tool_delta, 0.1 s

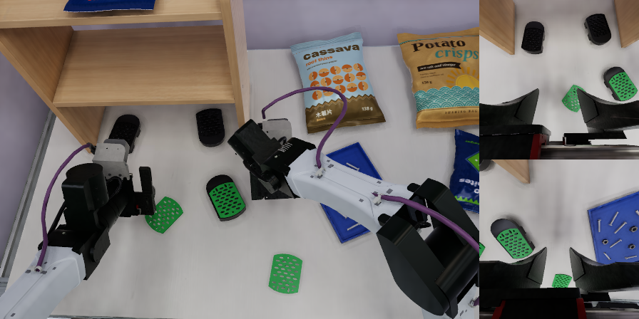R 13 801 340, -1 90 43, 100 0 3, 49. L -290 768 340, 6 59 81, 100 1 -8, 83. Camera 852, -7 88 46, 100 8 0

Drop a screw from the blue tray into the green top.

R494544489493479521491 L500500500500500500501
